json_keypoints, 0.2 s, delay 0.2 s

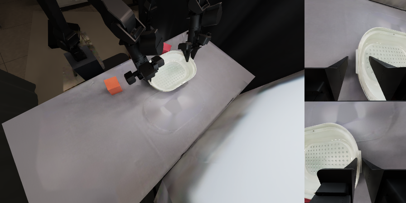R 399 -34 55, 39 17 -91, -13 -96 -23, 9. L 422 271 58, 56 -21 -80, -6 -97 22, 52. Camera 584 -209 441, -20 29 -94, 62 78 11
{"right": {"points": [353.0, -53.7, 164.1, 401.0, -19.7, 58.6, 397.4, -47.4, 51.9]}, "left": {"points": [354.3, 296.4, 154.3, 419.7, 235.9, 66.2, 423.6, 305.9, 50.4]}}

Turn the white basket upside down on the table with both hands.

{"right": {"points": [353.0, -54.8, 159.8, 399.5, -26.2, 52.5, 396.9, -45.5, 48.1]}, "left": {"points": [358.0, 294.3, 149.3, 423.3, 233.8, 61.1, 427.4, 303.7, 45.4]}}
